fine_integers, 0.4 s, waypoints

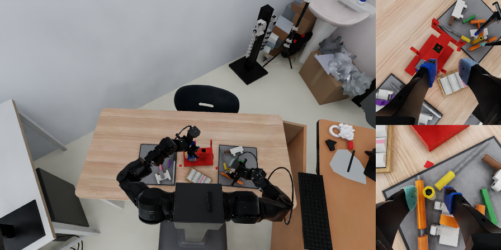R 249 -178 62, 38 60 -70, 85 -53 0, 30. L 310 6 246, 31 -59 -75, -77 -61 17, 28. Camera -111 17 1246, 47 2 -88, 2 -100 -2
24910,-17819,6233,-22732,-12509,-9512,3035,31022,573,24650,23614,-10459,7654,2794

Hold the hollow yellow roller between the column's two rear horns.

24979,-17847,7605,-22780,-12395,-9492,0,31063,658,24639,23617,-10535,7627,2836
